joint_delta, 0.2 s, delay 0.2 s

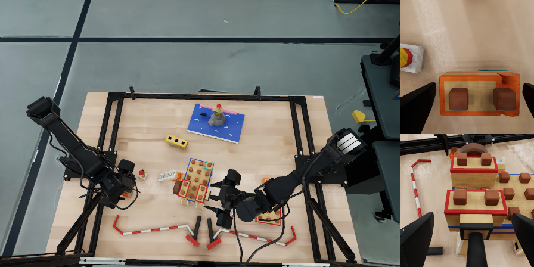R joints 33 98 66 -8 39 27, -150 -17 185, 21 84 -51, 97 -24 1, 69. L joints -43 55 23 -45 -7 -26, -101 325 41, -8 -25 -97, -95 30 0, 79. Camera -307 13 1034, 42 1 -91, 2 -100 0

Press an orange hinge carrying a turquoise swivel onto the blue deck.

R500500500500500500499 L503514489525500501497
